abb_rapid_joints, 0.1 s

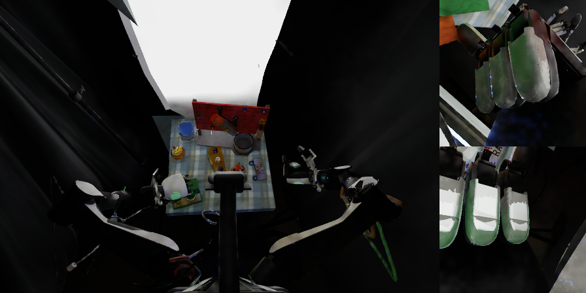R joints -77 -28 61 -58 58 -144, 419 -291 168, 92 -5 -39, 24 -72 65, 59, tips 47 120 71, 59 42 84, 27 85 -5, 45 78 -12, 57 81 -32. L joints 74 -29 38 34 -69 58, 253 172 96, -29 -37 -88, 39 -89 24, 26, tips 37 -99 72, 40 -50 79, 18 -76 6, 34 -76 -8, 48 -75 -21. Camera -30 3 1076, 47 2 -88, 1 -100 -1
T_ROB_R: MoveAbsJ [-77.4,-28.1,60.9,-57.8,57.7,-144.2], vmax, fine, tool0;
T_ROB_R: g_MoveTo 58.7;
T_ROB_R: Set_thumb [47.5,120.4,70.8];
T_ROB_R: Set_index [58.8,41.7,84.0];
T_ROB_R: Set_middle [27.1,84.9,-4.5];
T_ROB_R: Set_ring [45.1,78.2,-12.1];
T_ROB_R: Set_little [56.7,80.5,-31.7];
T_ROB_L: MoveAbsJ [74.2,-28.8,37.6,34.2,-69.1,58.0], vmax, fine, tool0;
T_ROB_L: g_MoveTo 26.0;
T_ROB_L: Set_thumb [37.4,-98.8,72.2];
T_ROB_L: Set_index [40.1,-50.0,78.9];
T_ROB_L: Set_middle [18.4,-76.1,5.5];
T_ROB_L: Set_ring [33.6,-75.6,-7.9];
T_ROB_L: Set_little [48.5,-75.3,-21.1];

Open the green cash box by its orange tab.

T_ROB_R: g_MoveTo 62.7;
T_ROB_R: Set_thumb [47.6,119.6,70.7];
T_ROB_R: Set_index [58.9,41.9,83.9];
T_ROB_L: MoveAbsJ [64.7,-29.4,43.6,42.3,-65.2,40.6], vmax, fine, tool0;
T_ROB_L: g_MoveTo 17.6;
T_ROB_L: Set_thumb [37.2,-98.8,72.3];
T_ROB_L: Set_index [40.1,-50.1,78.9];
